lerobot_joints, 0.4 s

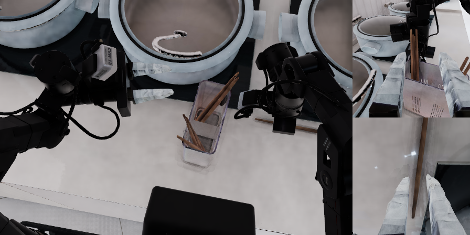R joints 27 136 -123 75 -12 -62, 379 -176 33, 0 -17 -99, 100 -1 0, 23. L joints -18 95 -40 -64 -56 -2, 325 88 269, 28 -96 3, -96 -28 2, 39. Camera 58 16 884, 31 6 -95, 19 -98 0
{"right_j1.pos": 26.8, "right_j2.pos": 135.7, "right_j3.pos": -123.0, "right_j4.pos": 75.0, "right_j5.pos": -11.8, "right_j6.pos": -62.1, "right_grip.pos": 23, "left_j1.pos": -17.8, "left_j2.pos": 95.1, "left_j3.pos": -40.1, "left_j4.pos": -63.6, "left_j5.pos": -56.3, "left_j6.pos": -1.9, "left_grip.pos": 39}

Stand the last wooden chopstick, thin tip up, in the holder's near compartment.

{"right_j1.pos": 26.1, "right_j2.pos": 134.7, "right_j3.pos": -113.8, "right_j4.pos": 66.6, "right_j5.pos": -11.4, "right_j6.pos": -62.5, "right_grip.pos": 21, "left_j1.pos": -17.8, "left_j2.pos": 95.1, "left_j3.pos": -40.1, "left_j4.pos": -63.6, "left_j5.pos": -56.3, "left_j6.pos": -1.9, "left_grip.pos": 39}
